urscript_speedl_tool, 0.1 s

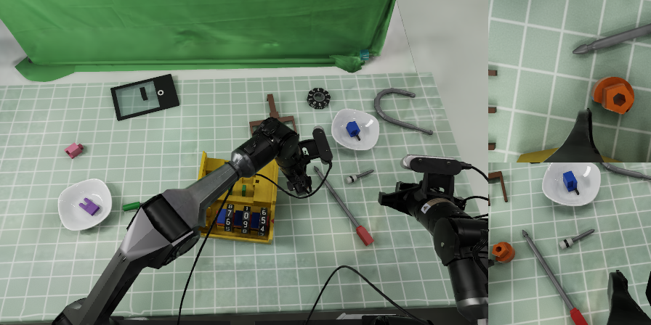R 324 656 262, 8 77 63, 100 -3 -8, 24. L 139 795 355, 34 94 8, 20 1 -98, 58. Camera 860, 0 90 44, 100 0 0

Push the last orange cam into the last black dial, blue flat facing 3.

speedl(in_tool([0.005, 0.004, -0.004, -0.04, 0.14, -0.03]), a=5) # right
rq_move(196) # right
speedl(in_tool([0.004, -0.005, 0.056, 0.00, 0.00, 0.00]), a=5) # left
rq_move(107) # left
